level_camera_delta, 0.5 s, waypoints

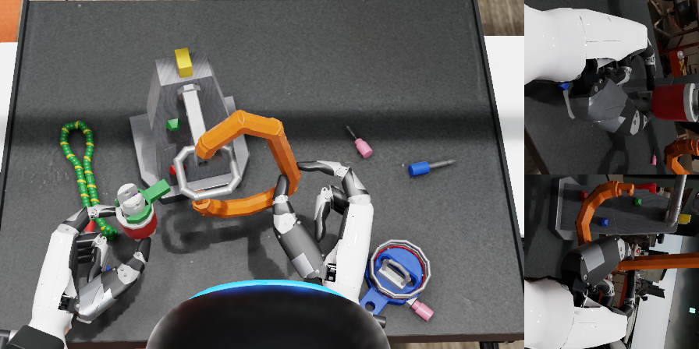R 49 663 309, -63 -26 73, 78 -21 59, 14, tips 5 86 180, -5 118 177, -14 82 116, -32 84 115, -51 89 116. L -109 736 274, 82 -6 56, 56 -4 -83, 28, tips -3 -79 182, -12 -124 179, -21 -81 116, -38 -83 114, -56 -87 113. Camera 861, 3 91 42, 100 -3 0

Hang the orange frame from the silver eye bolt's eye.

R499517499499500499486t500499501i500501500m500500500 L500500500500501500472t500500500i500501500
